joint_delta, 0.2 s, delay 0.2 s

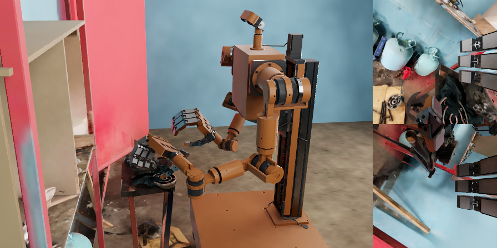R joints 94 -72 -149 -62 -154 86 132, 334 -194 114, 73 -4 -68, -59 45 -67, 60, tips -133 -48 135, -161 -117 132, -138 -145 130, -115 -172 117. L joints -88 -94 -111 87 -95 -84 -53, 492 200 117, 34 17 -92, 92 -26 29, 72, tips -134 53 134, -166 136 128, -140 163 127, -114 188 116. Camera 509 1779 923, -9 -93 -34, -100 10 0

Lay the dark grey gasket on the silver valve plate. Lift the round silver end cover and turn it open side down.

R579484450521473337512494t500500500i506504500m506505500r505505500 L521368540439535699497486t500503497i512489501m512488501r511488501
